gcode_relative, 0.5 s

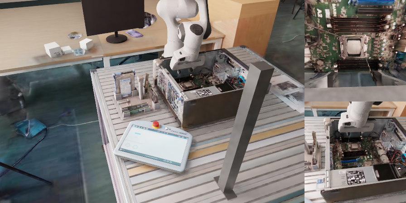R 266 142 101, -19 -17 -97, 64 -76 1, 68. Camera 1487 402 812, -74 -28 -60, -36 93 0

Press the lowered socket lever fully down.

G91 G1 X-10.4 Y11.7 Z-27.7 A-0.1 B0.3 C0.2 S52.9
